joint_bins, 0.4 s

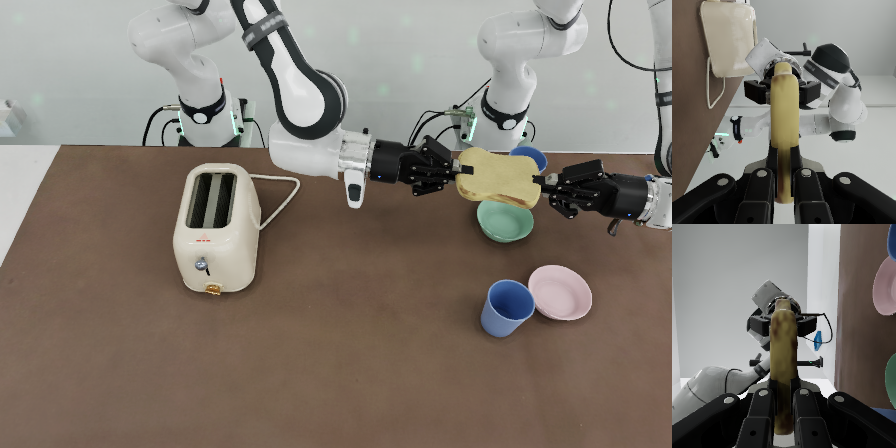R joints 33 13 7 -118 129 128 -56, 468 176 250, 19 98 0, 1 0 -100, 11. L joints 6 14 10 -115 -71 66 45, 489 295 252, -19 -98 0, 0 0 100, 11. Camera 1039 -49 884, -59 0 -81, -1 100 1

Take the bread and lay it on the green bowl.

128 128 128 128 128 128 128 15 128 128 128 128 128 128 128 0
